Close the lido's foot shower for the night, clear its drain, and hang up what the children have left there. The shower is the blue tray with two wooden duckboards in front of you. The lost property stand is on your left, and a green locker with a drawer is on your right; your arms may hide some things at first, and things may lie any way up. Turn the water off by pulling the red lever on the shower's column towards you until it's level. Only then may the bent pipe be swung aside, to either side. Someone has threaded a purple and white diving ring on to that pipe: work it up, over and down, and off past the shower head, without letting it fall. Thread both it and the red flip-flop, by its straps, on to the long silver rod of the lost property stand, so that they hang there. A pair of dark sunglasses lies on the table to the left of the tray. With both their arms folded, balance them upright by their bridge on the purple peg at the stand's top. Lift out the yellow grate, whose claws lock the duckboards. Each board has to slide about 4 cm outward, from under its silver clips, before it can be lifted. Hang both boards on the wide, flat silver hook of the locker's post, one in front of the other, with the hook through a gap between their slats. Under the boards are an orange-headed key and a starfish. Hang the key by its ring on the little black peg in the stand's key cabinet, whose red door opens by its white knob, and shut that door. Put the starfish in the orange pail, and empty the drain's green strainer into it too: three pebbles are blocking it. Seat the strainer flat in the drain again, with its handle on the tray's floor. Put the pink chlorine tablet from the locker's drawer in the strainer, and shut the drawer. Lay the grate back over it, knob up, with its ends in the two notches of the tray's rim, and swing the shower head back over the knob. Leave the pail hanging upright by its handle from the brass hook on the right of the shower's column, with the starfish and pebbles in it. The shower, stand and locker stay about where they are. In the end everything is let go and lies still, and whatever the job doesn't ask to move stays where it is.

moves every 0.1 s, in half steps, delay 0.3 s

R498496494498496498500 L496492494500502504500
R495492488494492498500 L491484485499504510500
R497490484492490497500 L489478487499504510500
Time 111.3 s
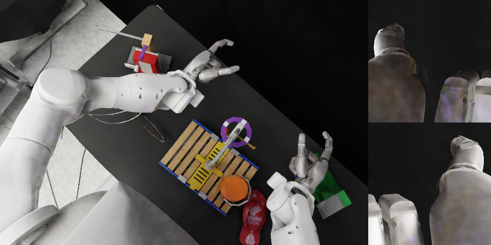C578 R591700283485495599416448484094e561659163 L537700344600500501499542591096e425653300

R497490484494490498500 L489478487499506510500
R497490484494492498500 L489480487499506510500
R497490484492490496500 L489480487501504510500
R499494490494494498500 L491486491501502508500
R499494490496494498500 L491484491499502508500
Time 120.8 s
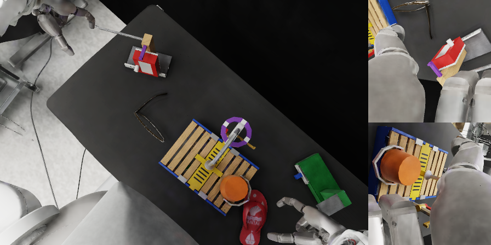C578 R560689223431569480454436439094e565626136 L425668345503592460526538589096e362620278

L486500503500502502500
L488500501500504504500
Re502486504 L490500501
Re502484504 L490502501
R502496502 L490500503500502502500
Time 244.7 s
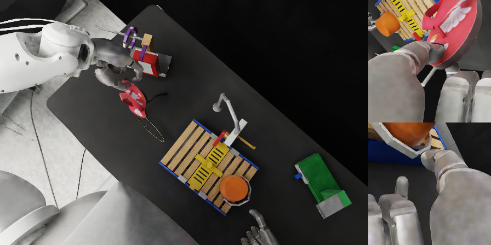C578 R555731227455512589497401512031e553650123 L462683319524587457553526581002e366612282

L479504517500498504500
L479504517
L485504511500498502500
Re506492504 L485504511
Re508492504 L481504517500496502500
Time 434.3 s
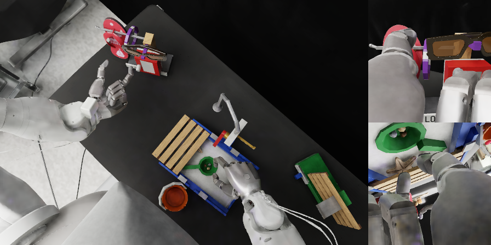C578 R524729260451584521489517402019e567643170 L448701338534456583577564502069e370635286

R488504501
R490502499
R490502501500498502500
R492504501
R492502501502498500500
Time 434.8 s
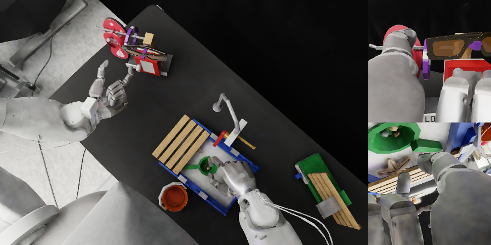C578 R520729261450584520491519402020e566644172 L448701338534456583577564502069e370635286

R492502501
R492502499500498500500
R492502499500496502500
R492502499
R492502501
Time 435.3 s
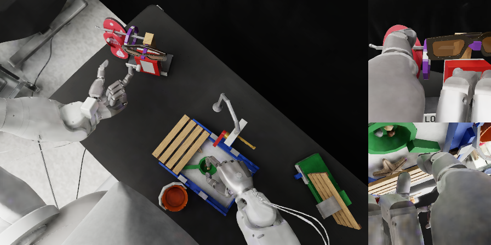C578 R518730261449583520493519402020e566645173 L448701338534456583577564502069e370635286

R492502501502498500500
R492502501
R492502501
R494502502
hold
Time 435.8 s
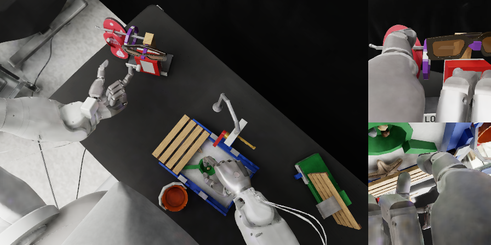C578 R516731261448583519495520402020e565646174 L448701338534456583577564502069e370635286

hold
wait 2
R496506502500498500500
R492512503
R490512505502498500500
R492510505
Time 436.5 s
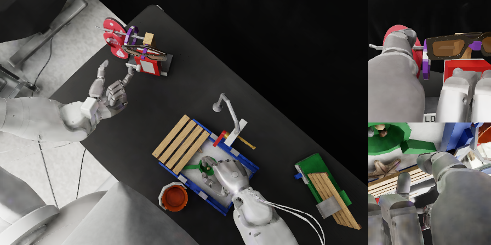C578 R515731262448583519496520402020e565647175 L448701338534456583577564502069e370635286

R492508503
R494508504
R494508504
R494506504
R496506502502498500500
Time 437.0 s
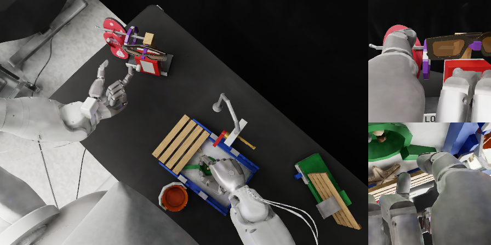C578 R513734263447583519496521402020e564649177 L448701338534456583577564502069e370635286

R496506502
R496506502
R496506504
R496504502
R496504502
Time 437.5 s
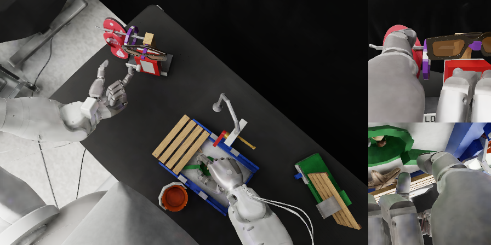C578 R512736263447583520497521402020e563650178 L448701338534456583577564502069e370635286

R496506502
R496506502
R496506502
R496504502
R498504500500500500492
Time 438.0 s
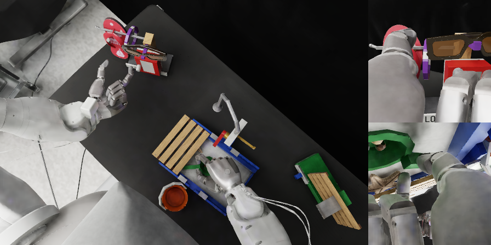C578 R511737264447583520497521402020e562651179 L448701338534456583577564502069e370635286

R500504500500500500492
R500502500500500500484
R500500500500500500487
R500500500500500500491
R500500500500500500491
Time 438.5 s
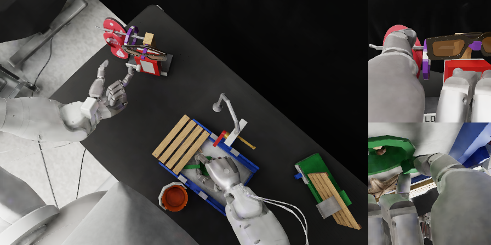C578 R511738264447583520497521402012e562652180 L448701338534456583577564502069e370635286

R500500500500500500491
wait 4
R502492496500484500491
R505484490500468500491
R508478495500478500491
R510474499500492500491
R512474499500494500492
R506484500
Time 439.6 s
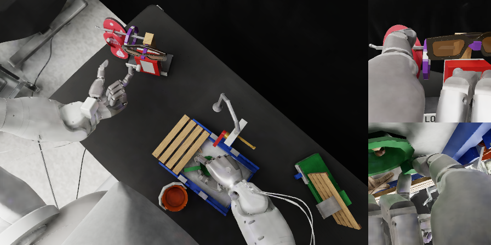C578 R511736263445583512512522403012e562650181 L448701338534456583577564502069e370635286

R498484496498502500492
R495478492494502502492
R497476492494502502492
R495476492494504502492
R495476492494504502492
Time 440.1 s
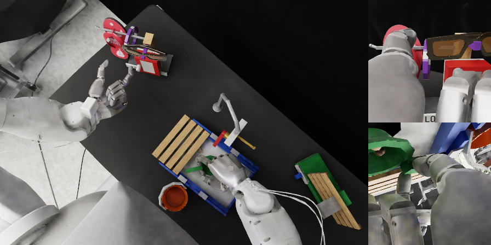C578 R512730262444583509513520403012e564646180 L448701338534456583577564502069e370635286

R496480494
R493484492494502502492
R487484487492502503492
R485484487492502503492
R485484487492504503492
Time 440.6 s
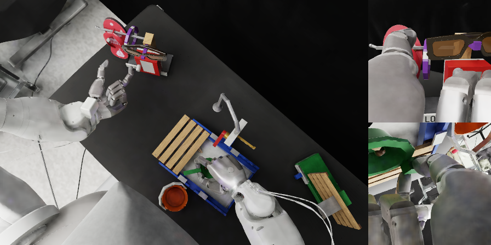C578 R510724259443582506511515402012e566642177 L448701338534456583577564502069e370635286

R485482487492504501492
R485484487492502501492
R485484487494502504492
R489488489494504502492
R487492487494502502492
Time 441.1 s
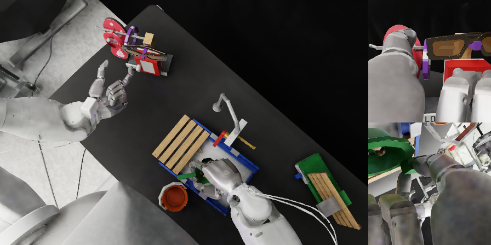C578 R505719256441581502508508401012e567639174 L448701338534456583577564502069e370635286

R481494483494500504492
R481496483492502503492
R481496483492502501492
R479496483494500502492
R481496483494502502492
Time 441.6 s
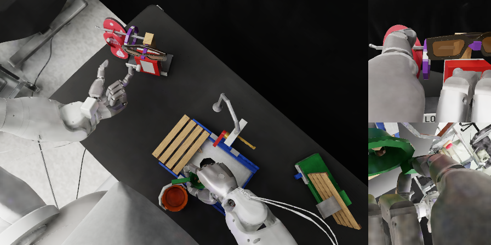C578 R500717252439579498506502400012e568638172 L448701338534456583577564502069e370635286

R481496483492502501492
R481496485492500503492
R481498483494500504492
R481500481492500503492
R481502481492500503492
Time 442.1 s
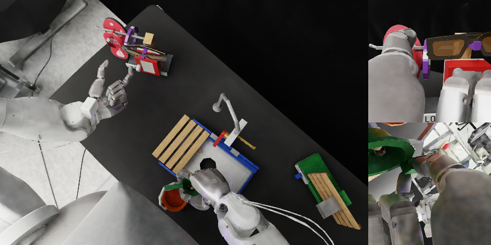C578 R495716247437577493506496400012e568637171 L448701338534456583577564502069e370635286

R481500481492502501492
R481500481492502501492
R481500481492500503492
R481500479492500503492
R483502481492500503492
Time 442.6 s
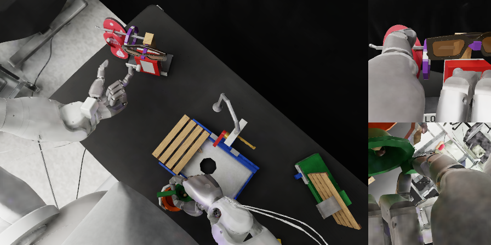C578 R489716242435575488505489401012e568638171 L448701338534456583577564502069e370635286

R491502489
R489500489496500502492
R485500487494500502492
R485500487494500502492
R487500487
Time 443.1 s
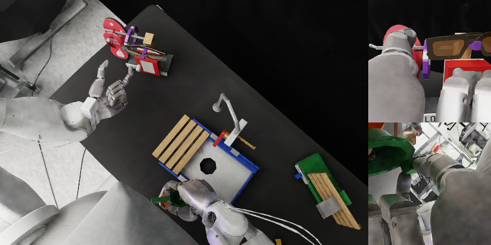C578 R485716238433573484506484402012e568638170 L448701338534456583577564502069e370635286

R489500489496500502492
R491500491496500502492
R491500491496498502492
R491500491
R491500491496500502492
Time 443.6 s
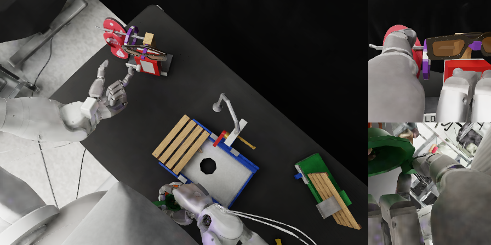C578 R482715235432571481506480402012e568639171 L448701338534456583577564502069e370635286

R492500494
R494500494
R494500494498500502492
R494500496
R494500496498500500492
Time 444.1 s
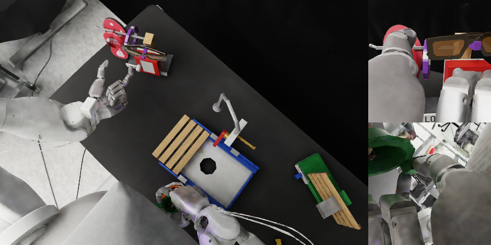C578 R480715233431570479507477403012e568639171 L448701338534456583577564502069e370635286

R494500496496500500492
R494500494
R494500494
R494500496498500502492
R494500496
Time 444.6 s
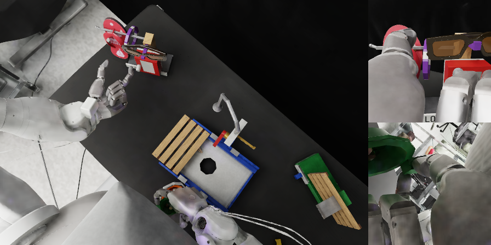C578 R478715232431569477507475403012e567639171 L448701338534456583577564502069e370635286

R494500494
R496500496498500500492
hold
hold
hold
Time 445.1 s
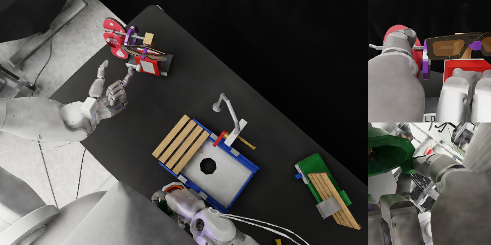C578 R477715231430568477507474404012e567640171 L448701338534456583577564502069e370635286

hold
R503500508488510507492
R505500516477520513492
R505502516475522514492
R507502516475522514492
R509502517475522514492
R509502517477522517492
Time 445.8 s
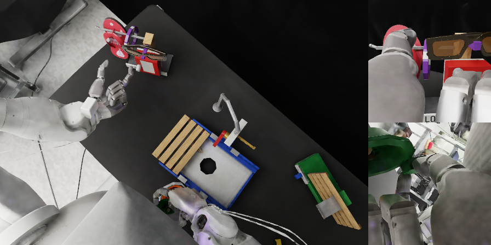C578 R478715233423559476498461408012e567641171 L448701338534456583577564502069e370635286

R509502517477522517492
R509502515477522519492
R511502515479522519492
R511502515481520519492
R511500513483520519492
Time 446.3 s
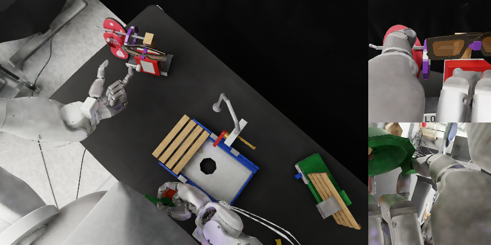C578 R480716238410540483488440421012e566645169 L448701338534456583577564502069e370635286

R511500511485520521492
R513500511485520521492
R511500509485518519492
R511500509487518519492
R511498509489518519492
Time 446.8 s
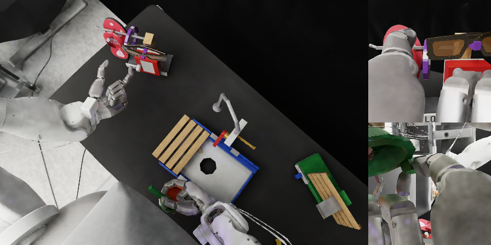C578 R484716242402520496487425435012e565648166 L448701338534456583577564502069e370635286

R508500504493510512492
R508500503493510512492
R510500505491514515492
R508502503493512514492
R508500503495510512492
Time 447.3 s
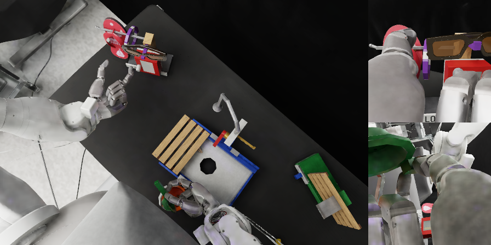C578 R486716244401506509490417445011e565651163 L448701338534456583577564502069e370635286

R508500503495510512492
R508500503495510512492
R508500503495508510492
R506502502495508510492
R506502500497508512492
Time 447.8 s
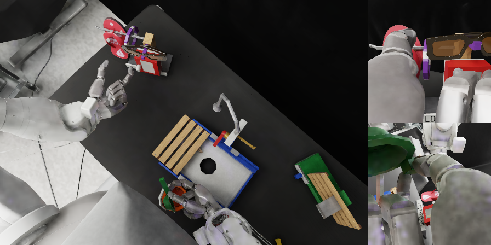C578 R489716245402495519495413450011e564653161 L448701338534456583577564502069e370635286

R508500501497508512492
R508500503495510510492
R506500500498506506492
R506502500497506508492
R506502502495508512492
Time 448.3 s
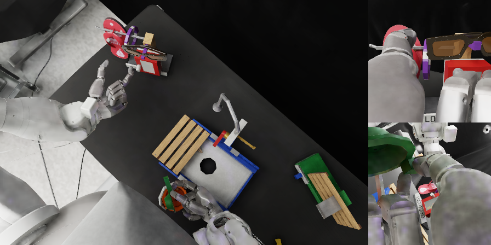C578 R490716245405486527500411454011e563654159 L448701338534456583577564502069e370635286

R506502502495510512492
R508500503497510510492
R506500500498506506492
hold
hold
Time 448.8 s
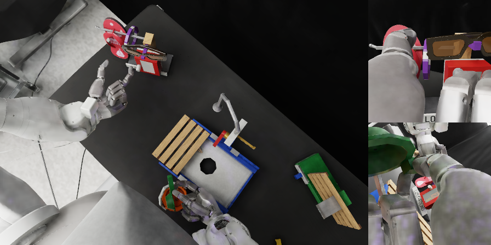C578 R492716246409479535505410457011e562656158 L448701338534456583577564502069e370635286

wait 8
R492498497505490488492
R484498497510480477492
R482498497512478473492
R482498497512478473492
R484498495512478473492
